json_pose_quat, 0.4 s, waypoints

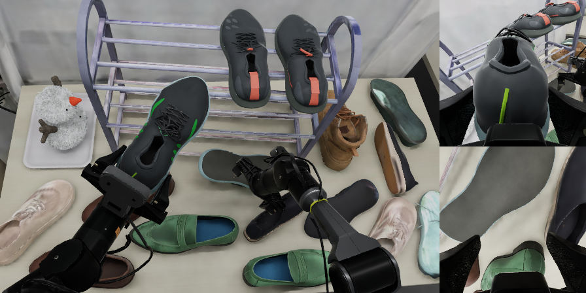R 318 -175 121, 18 20 -96, -71 -65 -27, 99. L 272 80 390, 86 -40 -32, -49 -82 -29, 94. Camera -3 6 1046, 43 -10 -90, -5 -99 9
{"right": {"position": [0.318, -0.175, 0.121], "rotation": [0.129, -0.907, 0.400, -0.041], "gripper": 0.099}, "left": {"position": [0.272, 0.080, 0.390], "rotation": [0.036, 0.757, -0.294, 0.583], "gripper": 0.094}}

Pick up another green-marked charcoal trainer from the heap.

{"right": {"position": [0.312, -0.166, 0.119], "rotation": [0.087, -0.968, 0.230, -0.053], "gripper": 0.100}, "left": {"position": [0.277, 0.076, 0.394], "rotation": [0.038, 0.755, -0.290, 0.587], "gripper": 0.052}}
